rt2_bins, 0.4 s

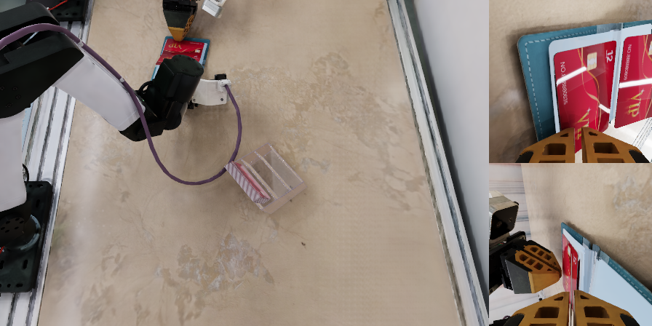R 286 41 41, 15 90 -42, -6 -42 -91, 0. L 257 144 25, -12 -68 -72, -15 -71 69, 0. Camera 382 -537 753, 2 44 -90, 100 -3 1

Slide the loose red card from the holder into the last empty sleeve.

0 128 127 127 128 131 127 255 128 128 128 128 128 128 255
